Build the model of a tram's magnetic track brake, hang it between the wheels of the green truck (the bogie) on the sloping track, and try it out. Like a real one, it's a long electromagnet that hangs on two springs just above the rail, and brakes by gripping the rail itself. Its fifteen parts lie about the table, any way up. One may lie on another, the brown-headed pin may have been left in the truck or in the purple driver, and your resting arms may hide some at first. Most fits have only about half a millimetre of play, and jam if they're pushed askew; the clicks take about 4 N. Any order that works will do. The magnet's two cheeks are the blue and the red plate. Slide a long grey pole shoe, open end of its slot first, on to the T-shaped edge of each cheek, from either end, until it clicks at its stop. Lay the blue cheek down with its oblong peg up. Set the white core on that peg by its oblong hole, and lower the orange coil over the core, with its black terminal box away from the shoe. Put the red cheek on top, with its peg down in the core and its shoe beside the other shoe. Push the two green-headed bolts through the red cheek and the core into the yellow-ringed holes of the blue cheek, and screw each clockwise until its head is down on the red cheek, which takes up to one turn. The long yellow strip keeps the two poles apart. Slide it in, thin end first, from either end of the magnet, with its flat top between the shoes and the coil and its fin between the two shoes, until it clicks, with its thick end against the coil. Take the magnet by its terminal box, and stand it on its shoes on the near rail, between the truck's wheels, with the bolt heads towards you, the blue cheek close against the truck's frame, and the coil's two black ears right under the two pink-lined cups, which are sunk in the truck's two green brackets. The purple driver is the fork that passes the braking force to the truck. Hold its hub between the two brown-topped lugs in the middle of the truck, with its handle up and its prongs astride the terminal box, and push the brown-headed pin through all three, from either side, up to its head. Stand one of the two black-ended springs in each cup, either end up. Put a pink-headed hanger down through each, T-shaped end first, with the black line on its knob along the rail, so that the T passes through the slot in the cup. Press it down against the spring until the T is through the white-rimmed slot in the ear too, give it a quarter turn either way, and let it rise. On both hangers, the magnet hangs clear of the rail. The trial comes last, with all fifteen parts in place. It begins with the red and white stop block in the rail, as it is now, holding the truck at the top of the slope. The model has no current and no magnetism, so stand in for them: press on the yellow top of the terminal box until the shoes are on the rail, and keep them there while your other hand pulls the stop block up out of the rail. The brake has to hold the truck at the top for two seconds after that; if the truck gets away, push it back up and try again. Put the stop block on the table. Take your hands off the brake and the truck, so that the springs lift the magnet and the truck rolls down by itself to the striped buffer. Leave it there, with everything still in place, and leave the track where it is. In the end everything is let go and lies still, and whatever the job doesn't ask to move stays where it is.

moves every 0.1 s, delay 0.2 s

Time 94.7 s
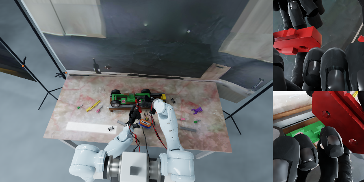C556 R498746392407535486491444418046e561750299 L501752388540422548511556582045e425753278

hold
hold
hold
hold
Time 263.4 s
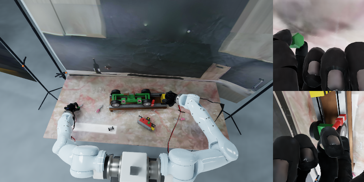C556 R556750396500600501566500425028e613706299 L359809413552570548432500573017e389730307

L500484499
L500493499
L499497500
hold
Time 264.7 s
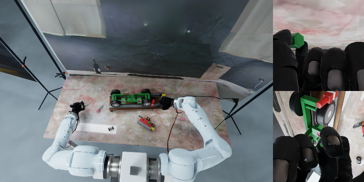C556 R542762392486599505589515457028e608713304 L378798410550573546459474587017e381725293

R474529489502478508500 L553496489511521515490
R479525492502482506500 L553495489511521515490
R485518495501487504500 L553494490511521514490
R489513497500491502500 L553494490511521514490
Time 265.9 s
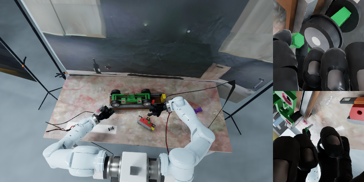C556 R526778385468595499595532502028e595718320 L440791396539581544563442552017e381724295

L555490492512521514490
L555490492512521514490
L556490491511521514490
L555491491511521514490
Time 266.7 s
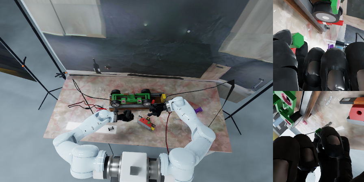C556 R526778385468595499595532502028e595717321 L486786387532580551595476479017e390727312

Re502495502 L548492491510519512490
Re502494502 L541494492508516510490
R502501500 L524504495504509506490
L512510498502504503490
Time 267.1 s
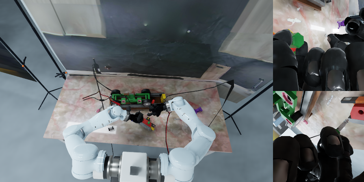C556 R525778385468595499595532502028e595716322 L506783383532577555587499451017e399727324

L502510499
L501503499
hold
hold
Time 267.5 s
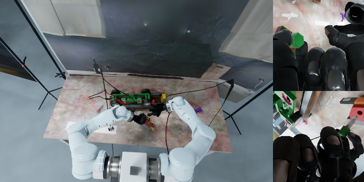C556 R526778385468595499595532502028e596715322 L511786382532577556584505446017e404727328

L500502499
L500504499500499500490
L500505499
L500505498499499501490
L500505498
L500505498500499501490
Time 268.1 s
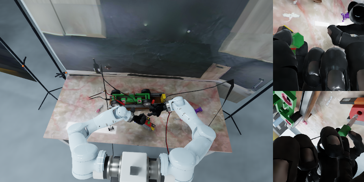C556 R526778385468595499595532502028e596715322 L511787382531577556584505447017e404728328

L499506498
L500506498
L500506499
L500506500
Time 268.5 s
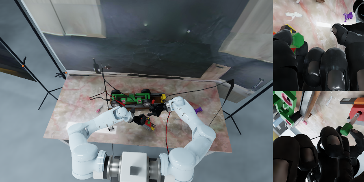C556 R526778385468595499595532502028e596715322 L511789382530577556585506447017e404728327

L500506499
L501506499
L500507499500503500490
L499509498499507500490
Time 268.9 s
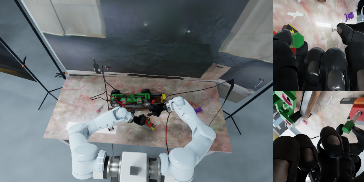C556 R526778385468595499595532502028e596715322 L511790382530577556585506447017e405729327

L497511499499509501490
L500500500500500500490
L500500500500500500490
hold
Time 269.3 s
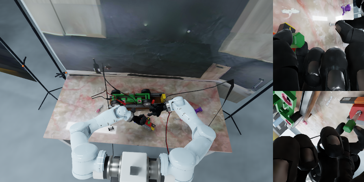C556 R526778385468595499595532502028e596715322 L512791382536576554580504441016e407728329

hold
hold
hold
L499500500501498499490
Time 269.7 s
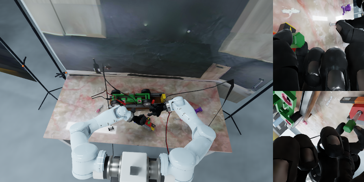C556 R526778385468595499595532502028e596715322 L512791382537576554580504440016e406728329

L498500499501495498490
L497500498501495497490
L497500498500496498490
L498501499500500499490
L499502500500504500490
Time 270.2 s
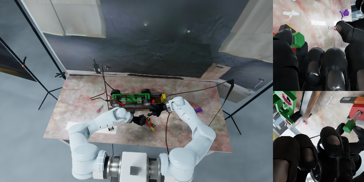C556 R526778385468595499595532502028e596715322 L512791382536574557583503444016e405729327

L499503501500505500490
L499503501500505500490
L500504500500505500490
L500504501500505500490
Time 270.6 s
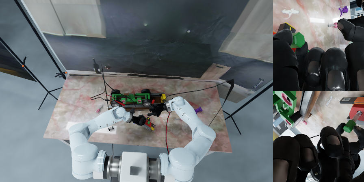C556 R526778385468595499595532502028e596715322 L511791381539574555580502440016e406729328

L500504500500506500490
L500504501500506500490
L500505501500505500490
L500505501500505501490
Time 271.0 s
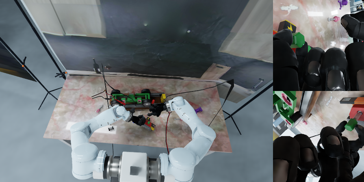C556 R526778385468595499595532502028e596715322 L511793381544574551575502433016e408728330

L500505500500506501490
L500505501500506500490
L500506501500505500490
L500505501500505500490
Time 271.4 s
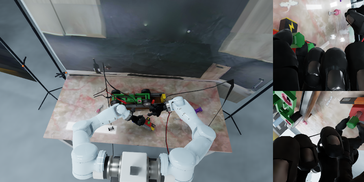C556 R526778385468595499595532502028e596715322 L511795381548574547569502427016e411728332

L500505500500505500490
L500505501500505500490
L500505500500506500490
L500505501500505500490
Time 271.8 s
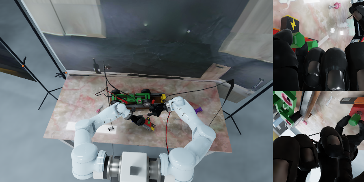C556 R526778385468595499595532502028e596715322 L511797381552574544563502422016e414728334

L500505501500505500490
L500505501500505500490
L500503501500503500490
L500503500
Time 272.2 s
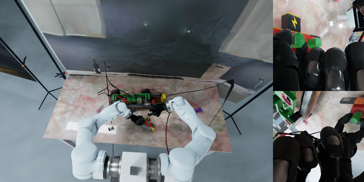C556 R526778385468595499595532502028e596715322 L511799381556573539556502417016e418727336

L499503499
L499503499
L499503499
L499503499
L499503499
L499503499
R498505493505500501470 L498503499
R496510486509500503470 L498503499
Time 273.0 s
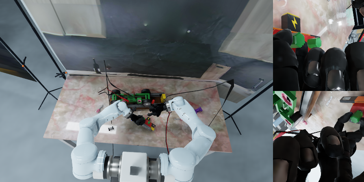C556 R526778385468595499595532502028e596715321 L511799382557573538554502416016e420727337

R493518474514500506500 L499503499
R491522468518500508500 L499503499
R490527460519499508500 L498503499
R488528459521499509500 L498503499
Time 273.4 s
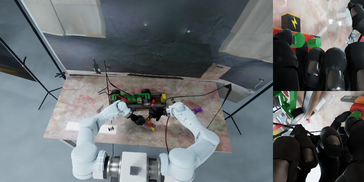C556 R524783379463592516593536508000e600717314 L512799382557573538554502416016e420727337

R490529467515499507500 L498503499
R494529475509499504500 L498503499
R497522489504500502500 L498503499
R499518495 L498503499
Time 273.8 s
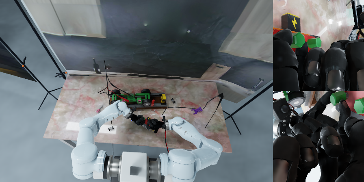C556 R520794366454580539589542520000e603722303 L512799382557573538554502416016e420727337

R499509500 L498503499
R500504499 L498503499
L498503499
L499503499
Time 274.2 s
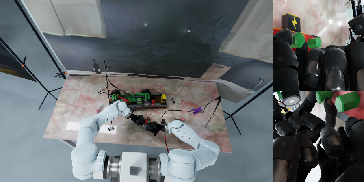C556 R520800364453579540588542520000e601725302 L512799382557573538554502416016e420727337

L499503499
L498503499
L498503499
L499503499
R500502500 L498503499
R499505500 L498503499
R500506500 L498503499
R500506500 L498503499
R500505500 L498503499
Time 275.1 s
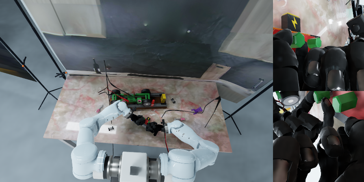C556 R519801364453579540588542520000e601725303 L512799382557573538554502416016e420727337

R500504500 L499503499
R500503500 L499503499
R500502500 L498503499
R501501500 L498503499
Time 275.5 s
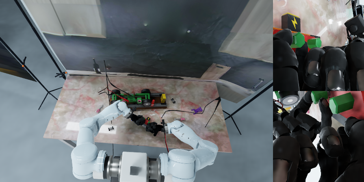C556 R519802364453578540588543521000e600726303 L512799382557573538554502416016e420727337

R501500500 L498503499
L499503499
L499503499
R501502500 L498503499
R500502500 L498503499
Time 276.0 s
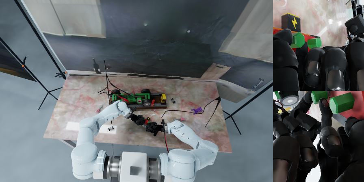C556 R519802364453578540588542521000e600726303 L512799382557573538554502416016e420727337

R500503500 L498503499
R500503500 L498503499
R501502500 L499503499
R501501500 L498503499
R501500500 L498503499
L499503499
L498503499
R500501500 L498503499
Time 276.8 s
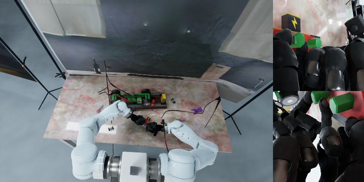C556 R519802364453579540588542520000e600726303 L512799382557573538554502416016e420727337

R500502500 L498503499499500501518
R500503500 L498503499499500501518
R500503500 L498503499500500501512
R501502500 L500501499
L500501498
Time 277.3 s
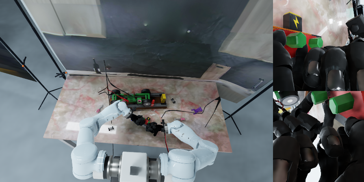C556 R519802364453578540588542521000e600726303 L511799382556573538554502416028e420727337

R501501500 L500501498
R501500500 L500501498
L497492496
L494483494
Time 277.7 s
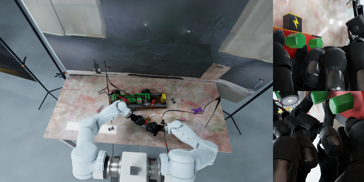C556 R519802364453578540588542521000e600726303 L511799382556573538554502416029e419727337

R500502500 L490478497494493500500
R500502500 L488477500490486500500
R500503500 L485483501487481500500
R500502500 L485487500484478500500
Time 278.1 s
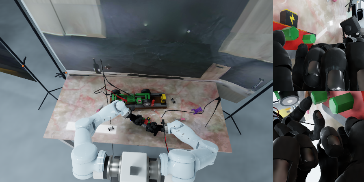C556 R519802364453579540588542520000e600726303 L509794380554576537558499418029e414726336

L484489500483478501500
R501501500 L485488501484478501500
R501500500 L485488502484478501500
L485488501484478500500
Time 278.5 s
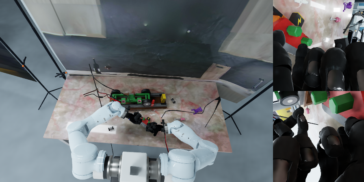C556 R519802364453578540588542521000e600726303 L501789381539586532582483446029e403726329

L485488502484477500500
R500502500 L485489501484478501500
R500502500 L485488501484478501500
R501502500 L485488502484478501500
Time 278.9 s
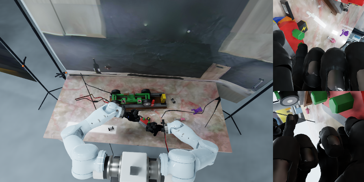C556 R519802364453579540588542520000e600726303 L495785382528594520595476482029e396727322

L485488502484478501500
L486488502485478500500
L499496501490475501500
L511503501495473503500e510518484
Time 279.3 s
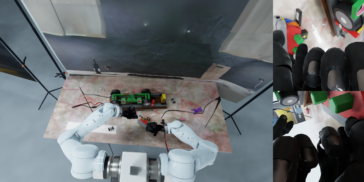C556 R519802364453579540588542520000e600726303 L489781382521598504596479521029e394730315

R500501500 L522505496496474501500e518521486
L523506497497474502500
L524507496497473502500
L525506496497473501500
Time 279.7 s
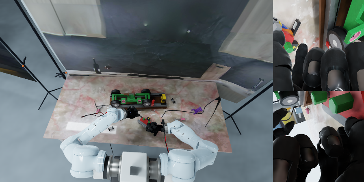C556 R519802364453579540588542520000e600726303 L492783383514599503580487559029e399737308

L526508495496473501500
L526508497496473502500
L525509497496473502500
L525509497496473501500
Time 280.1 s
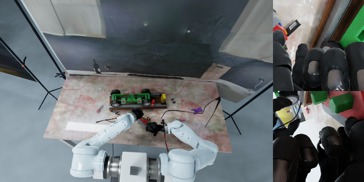C556 R519802364453579540588542520000e600726303 L500787383508600504549492587029e415747305

L524510497496474501500
L523510497496476502500
L517515498496483501500
L512520499498490500500
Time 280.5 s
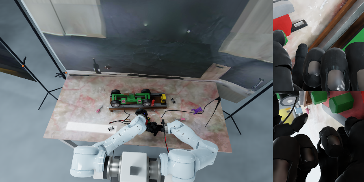C556 R519802364453579540588542520000e600726303 L508790383502600502512498599029e435751304

L503519500499495501500
L502514499
L500506500
L500502500
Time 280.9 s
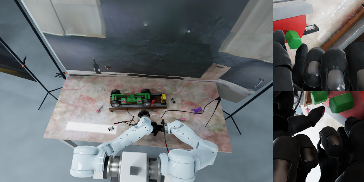C556 R519802364453579540588542520000e600726303 L512796382501600500499500600029e445751304

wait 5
R500502500
L501498501
L502496502500500501500
L502497502
R501501500
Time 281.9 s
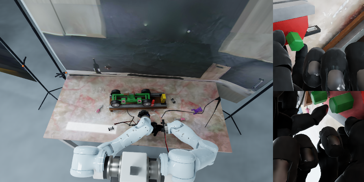C556 R519802364453579540588542520000e600726303 L512798382501600500498500600029e446751304

L500500499500500501470
L500500499500500501470
L500500500500500500489
L499500500500500500489
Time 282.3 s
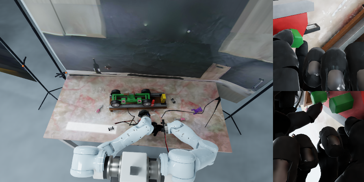C556 R519802364453579540588542520000e600726303 L512797383500600500498500600014e446751304

R500502500 L499500500500500500489
R500502500
hold
R500501500
hold
R500500500 L500501500500510500490
L500503499500520500490
R500500500 L499503499500528500490
L498503498500534501490
L496503498500540501490
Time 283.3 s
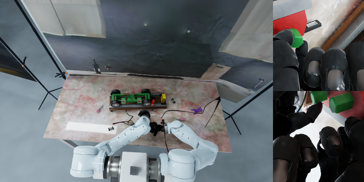C556 R519802364453579540588542520000e600726303 L513797383501600500513500599014e441751305

L496503498500545501490
L495503498501546502490
L495503499501546502490
L496504500500546501490
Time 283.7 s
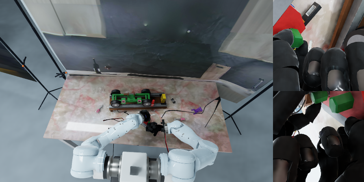C556 R519802364453579540588542520000e600726303 L513798382501600500572499569014e423746313

L496504500500546501490
L495504500500546502490
L495504500500548503490e524450555
L495504501500551503490e545448553
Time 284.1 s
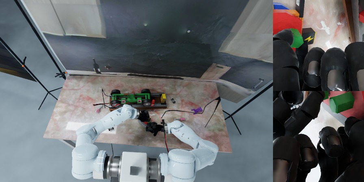C556 R519802364453579540588542520000e600726303 L513798382502600501600498510014e418733330

L494504501500554503490e570453545
L493503500500543504490e566466530
L500500500500500500490
R500499500 L500500500500500500490
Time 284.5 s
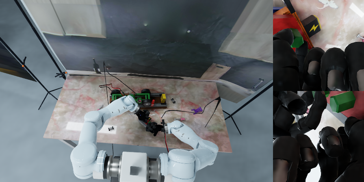C556 R519802364453579540588542520000e600726303 L513798382504600500588497453014e429719345

L495500495500508499490
R500500500 L500500500500504501490
R499501500
R499502500
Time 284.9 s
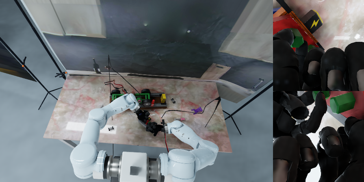C556 R520802364453579540588542520000e600726303 L512798381504600500584497446014e435716347

hold
R500500500
R500499500
L500500500500500500521
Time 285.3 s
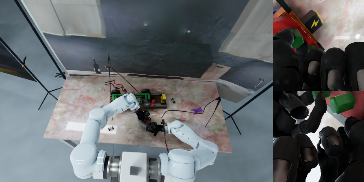C556 R520802364453579540588542520000e600726303 L512798381504600500584497446014e435715347

L500500500500500500521
L500500500500500500513
R499501500
hold
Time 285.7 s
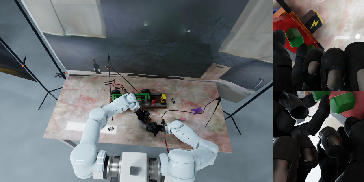C556 R520802364453579540588542520000e600726303 L513798382504600500584497446028e435716347

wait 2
L500499500500489500500
L500497500500479500500
R499500500 L498495498499468500500
L501492497498459500500
